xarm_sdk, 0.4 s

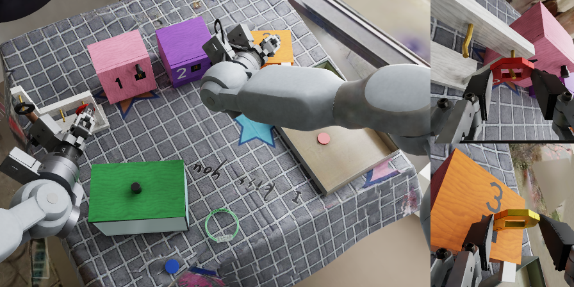R 735 -178 104, 67 -52 -53, 2 -70 72, 46. L 597 268 144, 87 -18 -47, 22 -70 68, 40. Camera 109 68 987, 40 -7 -92, -17 -99 0
right.set_servo_cartesian([735.2, -178.0, 104.3, 126.4, -27.0, 33.4])
right.set_gripper_position(397)
left.set_servo_cartesian([596.9, 268.4, 143.8, 124.3, -34.3, 57.2])
left.set_gripper_position(343)

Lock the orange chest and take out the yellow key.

right.set_servo_cartesian([734.8, -176.3, 104.4, 126.1, -27.6, 36.9])
right.set_gripper_position(260)
left.set_servo_cartesian([601.7, 269.3, 133.0, 124.5, -34.3, 57.1])
left.set_gripper_position(247)
